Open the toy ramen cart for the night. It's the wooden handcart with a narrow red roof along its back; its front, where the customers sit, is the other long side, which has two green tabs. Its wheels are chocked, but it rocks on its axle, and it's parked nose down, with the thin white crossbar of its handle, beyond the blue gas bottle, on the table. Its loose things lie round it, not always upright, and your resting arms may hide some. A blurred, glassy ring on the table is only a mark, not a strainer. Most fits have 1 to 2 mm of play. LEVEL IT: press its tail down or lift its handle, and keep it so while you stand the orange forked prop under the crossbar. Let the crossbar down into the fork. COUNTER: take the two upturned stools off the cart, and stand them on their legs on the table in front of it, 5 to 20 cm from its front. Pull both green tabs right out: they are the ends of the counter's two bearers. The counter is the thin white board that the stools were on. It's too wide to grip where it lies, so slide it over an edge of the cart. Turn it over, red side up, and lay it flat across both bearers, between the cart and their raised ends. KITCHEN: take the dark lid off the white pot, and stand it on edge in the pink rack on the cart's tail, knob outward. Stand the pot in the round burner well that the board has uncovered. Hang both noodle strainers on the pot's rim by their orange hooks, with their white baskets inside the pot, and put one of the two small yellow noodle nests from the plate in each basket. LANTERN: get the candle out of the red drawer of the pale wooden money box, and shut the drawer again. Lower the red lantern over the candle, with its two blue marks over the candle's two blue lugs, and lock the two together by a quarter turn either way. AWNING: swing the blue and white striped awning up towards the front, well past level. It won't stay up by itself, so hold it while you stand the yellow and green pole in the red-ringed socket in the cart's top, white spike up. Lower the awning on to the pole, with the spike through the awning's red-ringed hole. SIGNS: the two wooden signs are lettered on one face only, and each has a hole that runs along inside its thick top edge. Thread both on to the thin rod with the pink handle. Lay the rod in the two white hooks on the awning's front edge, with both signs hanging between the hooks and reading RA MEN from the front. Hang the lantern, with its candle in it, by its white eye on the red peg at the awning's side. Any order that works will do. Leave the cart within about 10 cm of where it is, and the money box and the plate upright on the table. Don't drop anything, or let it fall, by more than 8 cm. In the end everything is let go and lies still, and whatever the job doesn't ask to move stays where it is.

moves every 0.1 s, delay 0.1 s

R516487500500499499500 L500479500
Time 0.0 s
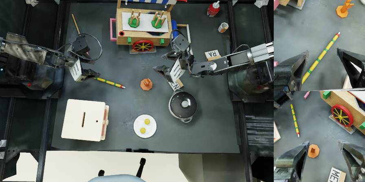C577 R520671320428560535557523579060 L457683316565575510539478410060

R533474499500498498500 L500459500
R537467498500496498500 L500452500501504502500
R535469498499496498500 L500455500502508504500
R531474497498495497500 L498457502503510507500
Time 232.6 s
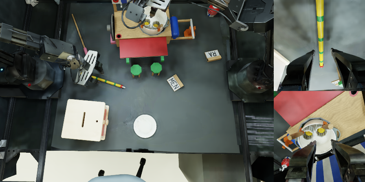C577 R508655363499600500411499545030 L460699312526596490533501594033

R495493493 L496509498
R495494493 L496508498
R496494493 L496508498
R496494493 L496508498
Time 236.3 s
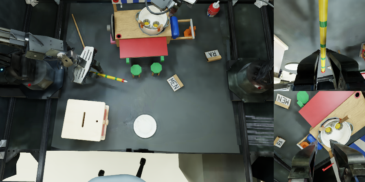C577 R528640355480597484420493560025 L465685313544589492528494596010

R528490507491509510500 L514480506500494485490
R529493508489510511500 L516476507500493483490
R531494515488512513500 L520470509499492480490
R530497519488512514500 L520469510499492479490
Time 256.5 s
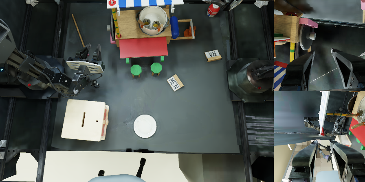C577 R553624359400501495501600508024 L454675342523533592403518518035

L486520496484483503500
L486519496485483503500
L486519496485483503500
L487519496485483503500
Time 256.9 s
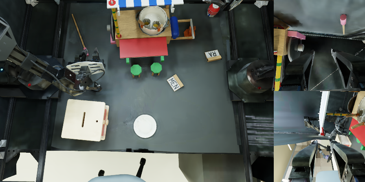C577 R553624359400501495501600508024 L449681340503550587401514496035

L487520496484483503500
L487519495485484503500
L492513497490489502500
L493511498492491502500
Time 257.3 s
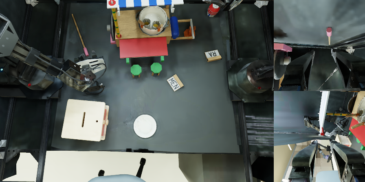C577 R553625359400501495501600508024 L444688339484565575404506474035

L494512497492491502500
L494512498492490502500
L496510498493492501500
L497508501496495501500
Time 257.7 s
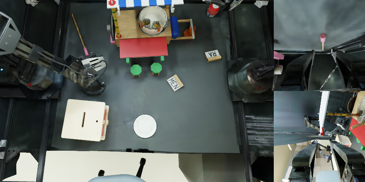C577 R553625359400501495501600508024 L441691338476571567406501465035

L498508504498498500500
L498508506
L497508507
L495507506
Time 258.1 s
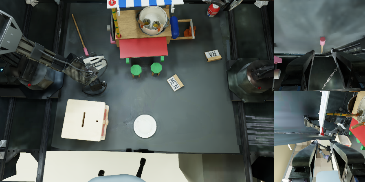C577 R553625359400501495501600508024 L442693339476572565407501464035

L496504504
L496503503
L496503502
L496503502
L496503502
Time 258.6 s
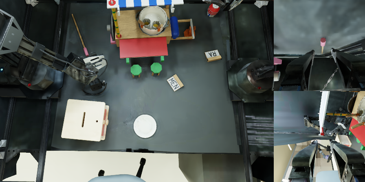C577 R553625359400501495501600508024 L441694339476572565407501464035

L498502502
L499501502
hold
hold
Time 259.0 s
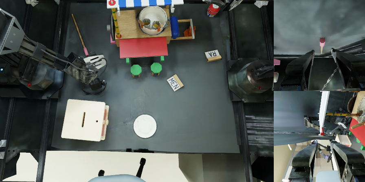C577 R553625359400501495501600508024 L441694340475572565407501464035

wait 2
L497506505
L495511509
L495511509
L496510508
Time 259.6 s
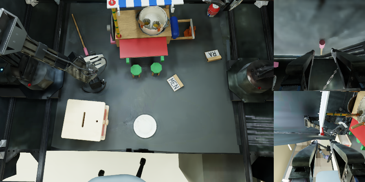C577 R553625359400501495501600508024 L440696342475572565407501463035

L497509507
L497508507
L497507506
L498506505
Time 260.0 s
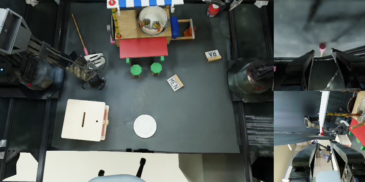C577 R553625359400501495501600508024 L439700344475572565407501463035

L498506505
L497506506
L498504504
L498503502
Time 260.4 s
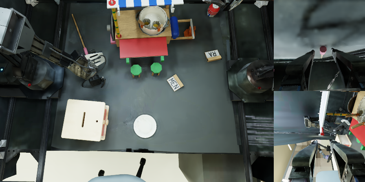C577 R553625359400501495501600508024 L438702346475572565407501463035

hold
hold
hold
hold
L500500500500500501471
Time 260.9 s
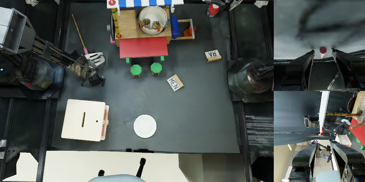C577 R553625359400501495501600508024 L438702346475572565407501464035

L500500500500500501471
L500500500500500501484
L500499500500500500494
L501499500500500500494
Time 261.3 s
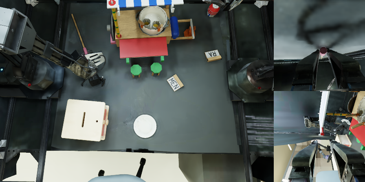C577 R553625359400501495501600508024 L437702346474571565407500463013

L501499500500500500494
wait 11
R504507499503496496536 L501485500
R507514496507492492536 L501470500
R507512497508492493522 L499471500
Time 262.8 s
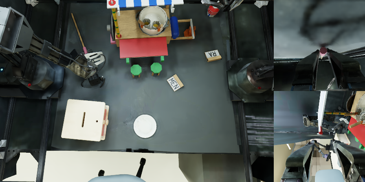C577 R555627358401506491505599511055 L438697347475572565407500464013

R506511498508492493500 L500469497
R506512498509491492500 L502466495
R507513497509490492500 L504461493
R507513497509490492500 L504460491
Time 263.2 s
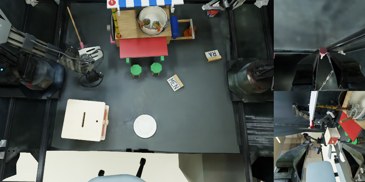C577 R556631357403515483512597519059 L438687346474572565407500463013

R507513498509490492500 L504460489
R507514498509491492500 L505460489500502500490
R507514498509491492500 L505460487
R507513498509490492500 L505461485500503501490
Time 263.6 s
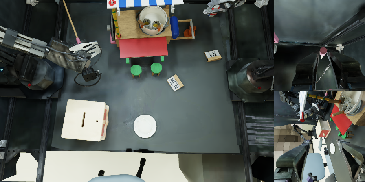C577 R559637355408528474519593531059 L439671343474572565407500463013

R507513498509490492500 L505461484501503501490
R507513497509490492500 L506462482501504501490
R507514496509490492500 L505463480501504500490
R506513496509489492500 L505463479501504500490
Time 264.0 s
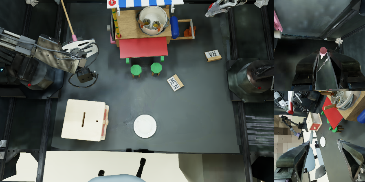C577 R562642354414540467525587542059 L440657337476571566406500466013

R506513496509489492500 L505465476501506501490
R506514495509489492500 L505466473501507502490
R506513496509489492500 L505467471501508502490
R505514496509489492500 L504471468501510503490
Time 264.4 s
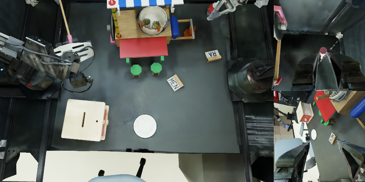C577 R565647353423552462527580553059 L441645329479569569404498473013

R505514497510489492500 L504474465502512503490
R506513497510490492500 L504477465502512503490
R507515497510488491500 L505482462503516504490
R508518496512487489500 L506487459504519505490
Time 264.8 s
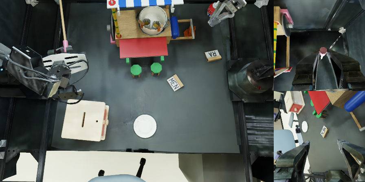C577 R567652351433562459528572563059 L441637319486568572401496485013

R505512498509490492500 L505493470503514504490
R505513498509490492500 L505499474503514504490
R507515498511488491500 L506502474504516504490
R509519496513486489500 L507505471505521505490
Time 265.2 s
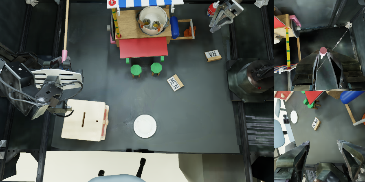C577 R570657350446573459527562573059 L442635309496565576400490502013

R509520496514485488500 L507508472505522505490
R510520496514485488500 L508511478505522505490
R511521495513485488500 L508514481505522505490
R511521495513485488500 L508517486505522506490
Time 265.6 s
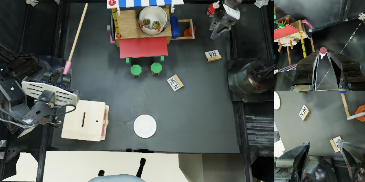C577 R573665348464585463522547586059 L444637301512562578405484527013

R512521494513485488500 L508518488505522506490
R511521494513485488500 L508518491506521506490
R511521495513485488500 L508518493506522505490
R511521495513485487500 L509518496505522505490
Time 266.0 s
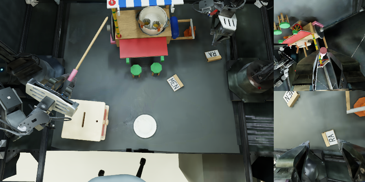C577 R577673346486595472510529595059 L448643297529559575418475552013

R511521496513485488500 L509518499505522505490
R511521496513485488500 L510518501505522505490
R512521496513486488500 L510519502505522505490
R511521496513485487500 L511519505505522505490
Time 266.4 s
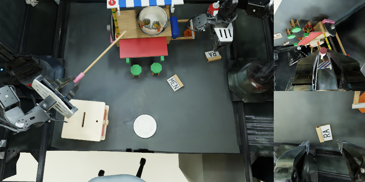C577 R581681343504599485497515599059 L451649297544558568436467569013

R511521496513485487500 L511518507505522505490
R511522497513485487500 L512518509505522505490
R511522497513485487500 L512518511505522505490
R511528500509489492500 L512518514505521506490
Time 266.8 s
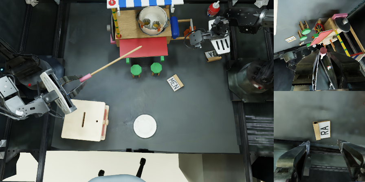C577 R585688341520598502482502598059 L455655300558559557459461582013

R510531502504494496500 L512517514505519505490
R508524503502498499500 L509513511504514504490
R505513502 L508512511504514504490
R503505502 L509513512505514504490
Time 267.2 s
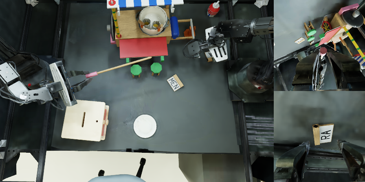C577 R587696341522597506477499597059 L459659304565560547478456587013

R502502502 L508513512505513503490
R502502501 L507511510504511503490
R501501501 L506510508503510503490
L505509507503508503490
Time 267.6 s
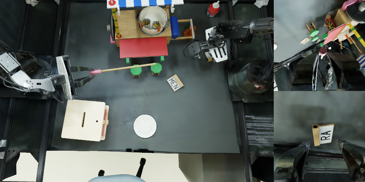C577 R587697341523597507477499597059 L461662308570560539491453588013

L504509507503507503490
L503509506503507503490
L503509506503507503490
L503508505503506503490
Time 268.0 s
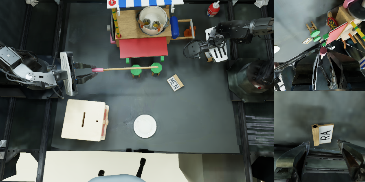C577 R588697342523597507477499597059 L463663310571561534498452588013

L502507503503504502490
L501506501502502502490
L500505500502501502490
L500505500
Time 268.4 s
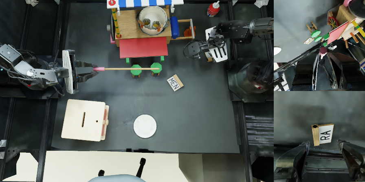C577 R588697342523597507477499597059 L463663311572561533501452587013

L500505500
L500505500
L500504500
L499503500
L499502500
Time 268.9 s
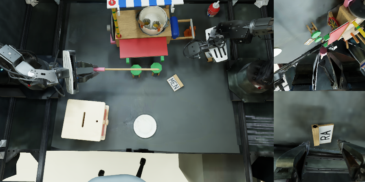C577 R588697342523597507477499597059 L463664311571562534502451587013

hold
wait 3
R501506500
R503510501
R504511501
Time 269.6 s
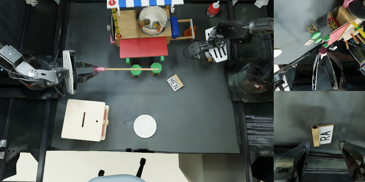C577 R588698342523597507477498597059 L463665311571562534502450587013

R503507501
R503507500
R504508500
R504508501
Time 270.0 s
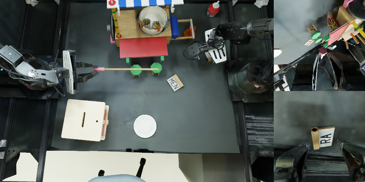C577 R588700342523597507477498597059 L463665311571562534502450587013

R504508501499500500500
R504508500
R503505500
R502502500
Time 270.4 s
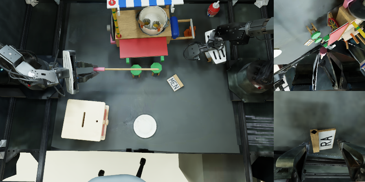C577 R589703342522597506477499597059 L463665311571562534502450587013

R502501499
R502501499
R502501500
hold
R501500500500500499480
R501500500500500499480
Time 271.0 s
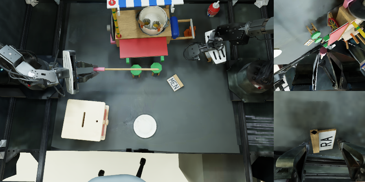C577 R589703342523597506477499597051 L463665311571562534502450587013

R501500500500500500489
R500500500500500500491
R500500499500500500491
R500500500500500500491
R500500500
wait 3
R501483500
R501465500
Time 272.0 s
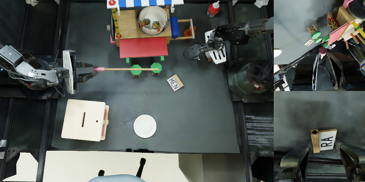C577 R590702342523597506477500597049 L463665311571562534502450587013

R494468497501494495490
R486479496502488491490
R481487494502483488490
R480490493502483486490
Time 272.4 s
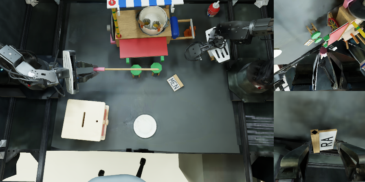C577 R589695340531595508469502595049 L463665311571562534502450587013

R481491493503483486490
R481491493503483486490
R481491492503482486490
R481490492503482486490
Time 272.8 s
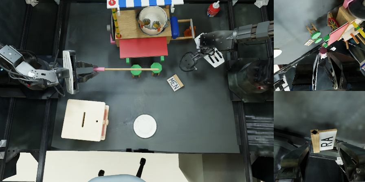C577 R583692337547586520449508586049 L463665311571562534502450587013

R481490492502482486490
R481490492502482486490
R481490492502482487490
R481490491502482487490
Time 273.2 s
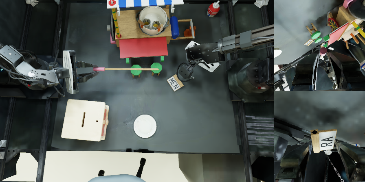C577 R579690334556576532434518573049 L463665311571562534502450587013

R481490492502482486490
R481490491503482486490
R481490491503482486490
R481490491502482486490
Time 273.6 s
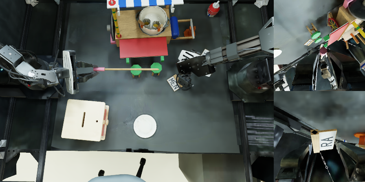C577 R574688332561566544425528560049 L463665311571562534502450587013

R481490491502482486490
R481489491502482486490
R481489490502482487490
R481489490502483486490
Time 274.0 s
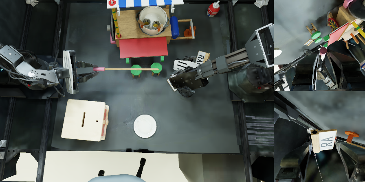C577 R569685329561554559421542544049 L463665311571562534502450587013

R481489490503483486490
R482489490503482486490
R482489490502482487490
R481489489502482487490
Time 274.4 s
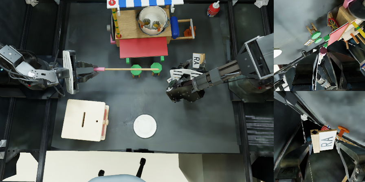C577 R564683326555540573423558526049 L463665311571562534502450587013

R481489490502482486490
R481489489503482486490
R481489489503482487490
R481488489503482487490
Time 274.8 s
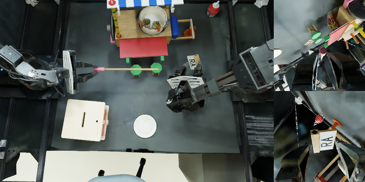C577 R558681323544529585431571512049 L463665311571562534502450587013

R481488489502482487490
R481489488502482486490
R481488488502482486490
R482488488503482487490
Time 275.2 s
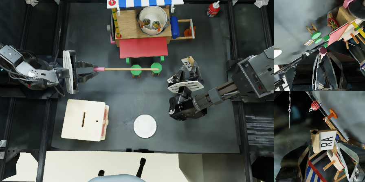C577 R553678320530521593444583499049 L463665311571562534502450587013

R482489488503482486490
R483489489503482486490
R484489489503482486490
R483489489502482486490
